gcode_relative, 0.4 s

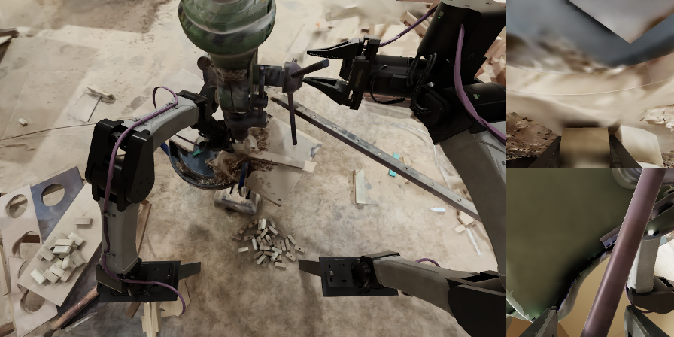R 351 -110 417, 33 93 -18, -54 3 -84, 38. L 395 56 16, -10 -46 -88, 98 -20 -1, 23. Camera 58 1 718, 35 -2 -94, -2 -100 1

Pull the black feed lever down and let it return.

T1 G91 G1 X0.2 Y0.8 Z-0.4 A0.0 B0.1 C0.1 S37.8
T2 G91 G1 X-0.1 Y0.9 Z-1.9 A0.3 B0.3 C0.1 S0.0
